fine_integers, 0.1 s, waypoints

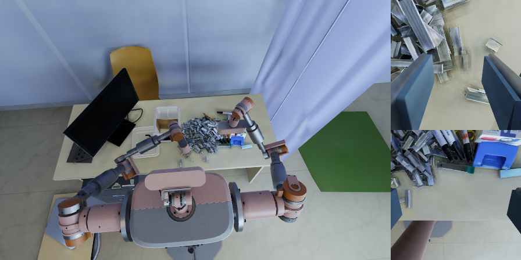R 435 -263 234, 18 -2 -98, -1 -100 1, 77. L 428 -10 92, -3 -17 -98, -94 -32 8, 34. Camera -108 -50 1261, 50 -2 -87, -8 -100 -2
43496,-26285,23408,31131,-83,2845,7715,42836,-994,9187,24294,-17280,1138,3415

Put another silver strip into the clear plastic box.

43526,-26286,23474,31132,-89,2844,7795,40567,-2184,6976,22335,-19935,1300,3396
